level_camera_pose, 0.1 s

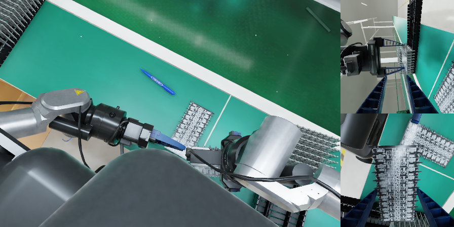R 144 768 43, -8 100 1, 7 0 100, 76. L 24 742 82, 94 8 -33, -8 100 3, 37. Camera 880, 0 98 22, 100 0 0
R536692261492600501507500600076 L506686270594508467492600503037

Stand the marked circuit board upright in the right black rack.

R536690261493600501513500599060 L507686270594508467492600502036
